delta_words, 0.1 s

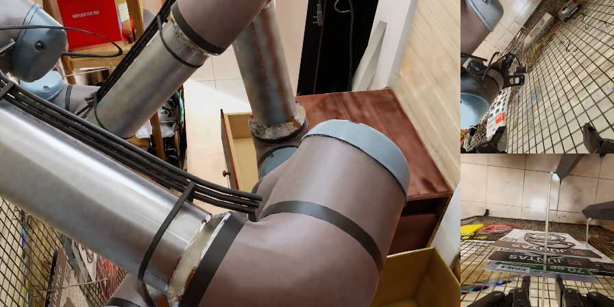R -383 861 741, -13 99 -2, 20 0 -98, 31. L -412 470 605, -36 88 32, -66 0 -75, 88. Camera 1075, 0 70 71, 100 0 0

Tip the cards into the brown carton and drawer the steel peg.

R left 21 down 27 near 7 cw 2 close 1
